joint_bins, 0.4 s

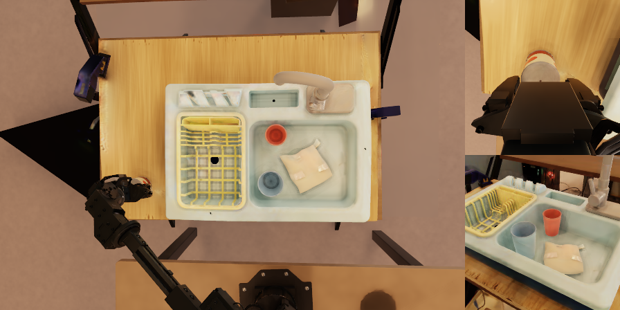R joints 47 21 -3 -1 71 38, 259 274 72, -2 -2 -100, 14 -99 2, 51. Camera 346 -15 913, -2 10 -99, -4 -99 -10

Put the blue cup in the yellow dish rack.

103 88 155 130 139 98 112
